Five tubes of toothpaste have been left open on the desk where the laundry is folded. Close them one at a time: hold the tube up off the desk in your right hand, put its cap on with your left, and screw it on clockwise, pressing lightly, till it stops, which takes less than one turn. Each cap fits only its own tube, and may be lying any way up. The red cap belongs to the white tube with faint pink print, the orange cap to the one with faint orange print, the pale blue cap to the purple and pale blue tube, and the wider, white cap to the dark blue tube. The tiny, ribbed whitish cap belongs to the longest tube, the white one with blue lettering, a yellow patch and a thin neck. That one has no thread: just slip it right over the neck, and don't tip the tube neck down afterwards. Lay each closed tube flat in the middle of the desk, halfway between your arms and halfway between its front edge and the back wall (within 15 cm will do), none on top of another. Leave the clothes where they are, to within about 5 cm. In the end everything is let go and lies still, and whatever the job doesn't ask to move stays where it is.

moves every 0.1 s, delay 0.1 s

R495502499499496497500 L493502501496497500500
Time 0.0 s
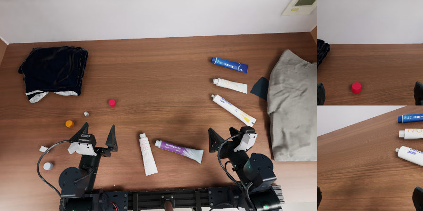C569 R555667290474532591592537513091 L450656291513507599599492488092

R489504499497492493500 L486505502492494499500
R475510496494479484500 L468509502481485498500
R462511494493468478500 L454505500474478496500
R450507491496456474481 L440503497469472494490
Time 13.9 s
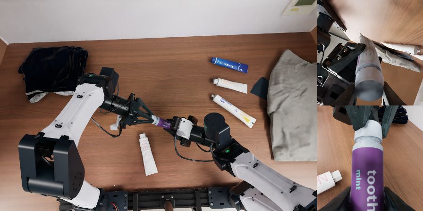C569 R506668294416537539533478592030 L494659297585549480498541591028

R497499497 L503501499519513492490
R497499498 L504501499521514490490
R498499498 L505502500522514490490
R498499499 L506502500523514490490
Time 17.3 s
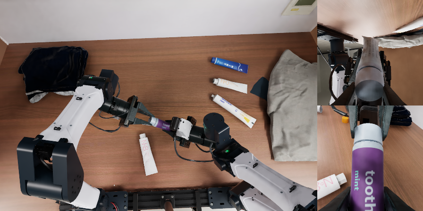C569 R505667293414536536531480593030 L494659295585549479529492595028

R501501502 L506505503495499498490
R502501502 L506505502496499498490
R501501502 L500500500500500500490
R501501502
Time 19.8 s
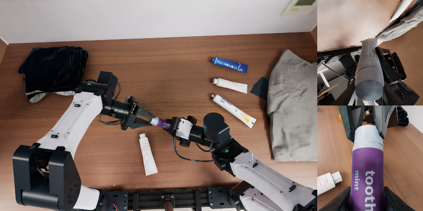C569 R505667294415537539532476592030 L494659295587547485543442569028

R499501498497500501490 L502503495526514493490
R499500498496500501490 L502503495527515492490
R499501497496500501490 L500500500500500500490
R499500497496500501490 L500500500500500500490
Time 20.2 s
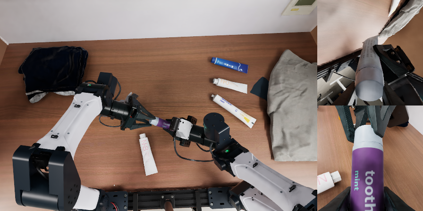C569 R505667294415537539531475592030 L494660295587547485547429552028

R499500498496500501490
R499500498497500501490
hold
hold
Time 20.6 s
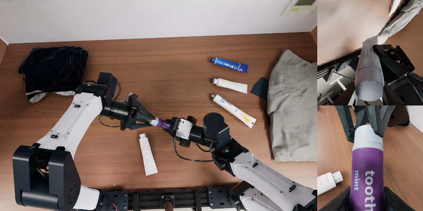C569 R505667294415537538531477592030 L494660295587547485547431555028

L500500500508504497490
L500501500515509495490
L501501499521513493490
L502502500524515491490
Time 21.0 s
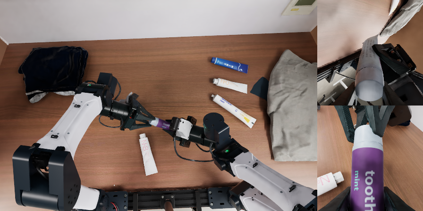C569 R505667293415537537531478593030 L494660294587547484549426546027

L502501501518511492490
R501498502 L503500502512507493490
R501498502 L503499502506504495490
R501498502 L503500502504502495490
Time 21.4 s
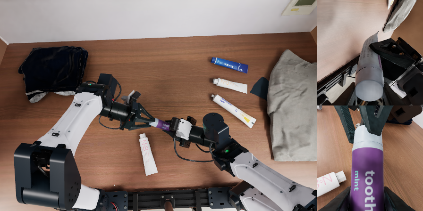C569 R505668293415538537531479593030 L494660294587547483549419532028

R501498502 L500500500500500500490
R501498502 L500500500500500500490
R501498502
R501498502
R501498502
R501498502
R501498502
R500498502
R500498502
R501498502
R500498502
R500498502
R500498502 L500500500507504498490
R500498501 L500501500514508495490
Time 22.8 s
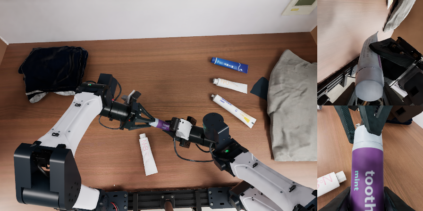C569 R505668293415538537531479593030 L494660294587547483549418530028

R500498501 L501501500520512493490
R500499501 L501502500522514492490
L501503499523514492490
L501503499524514492490
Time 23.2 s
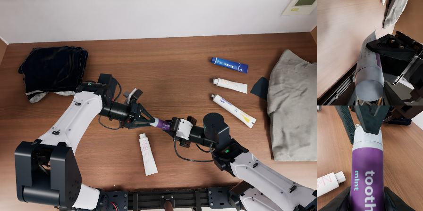C569 R505667293415537537531479593030 L494660294588544483546411507028

L501504499525513492490
L502504499525513492490
L500500500500500500490
L500500500500500500490
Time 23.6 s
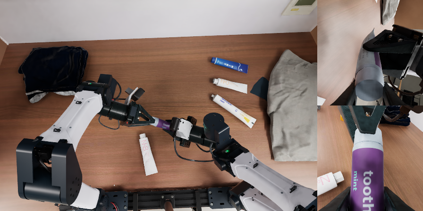C569 R505667294415537538531476592029 L494660295589543483541410489028

hold
hold
hold
L500501500507505499490
L500501500514509497490
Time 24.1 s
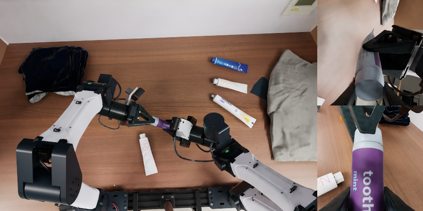C569 R505667294415537538531478592029 L494660295589543483542410490028

L501502500521513495490
L500500500500500500490
L500500500500500500490
hold
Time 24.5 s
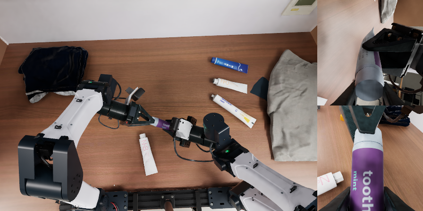C569 R505667294415537538531477592029 L494660295589542481540409488028

hold
hold
L500500499501501500521
L500500499501501500521
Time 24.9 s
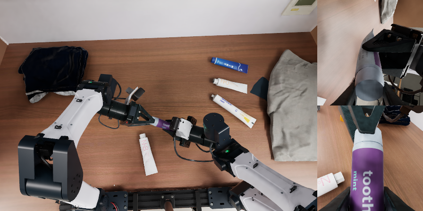C569 R505667293415537537531479593029 L494660295589542481540409488031

L500500499501500500513
R505504506502504498490
R505504508502505497490
R505504508502505497490 L499500498
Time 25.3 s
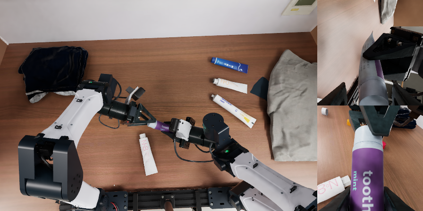C569 R503666291413536533528481594029 L494661295589542482540409486047

R505504507502504497490 L499500498
R504503505502503498490
R503502503 L495498500
R502502501 L491497501
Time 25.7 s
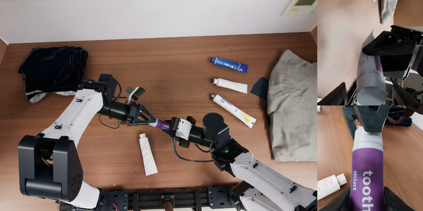C569 R504667293415537537531479593029 L494660295589542481540409487047

R501502500 L472490509500500502500
R500502499 L454485518503501503500
R498503506496502499490 L443517529509506519508
R496504514493505498490 L441553530511514535508
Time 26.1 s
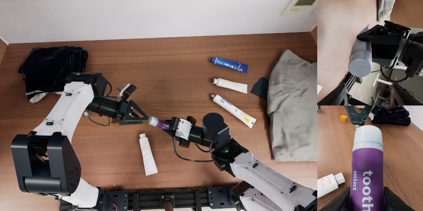C569 R504667293415537537531479593029 L485655297589543481542410493049

R490507537486514495490 L440574532508513549511
R486508555480523493490 L437580535506509556507
R484516570477532491490 L432572543505500560506
R485523576476537490490 L429564549505493561500
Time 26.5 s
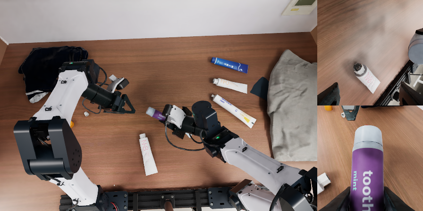C569 R501672305424551541542490590029 L469672309561577483573437475062

R488537573478540489490 L434549548507489555500
R492547568481541489490 L438537543507486549500
R497549545488532493490 L452524529504488536500
R502547527494522496490 L464516520502491526500
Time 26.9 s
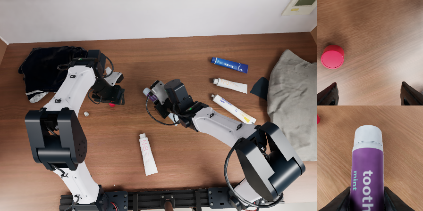C569 R496686327450571549570501571029 L454685324518598497596482477064

R504533512497513499490 L476511511500494516500
R501521506499508500490 L484509508500496511500
R499509503500505501490 L489509506500498507500
R499505501500503501490 L491509505499499506500
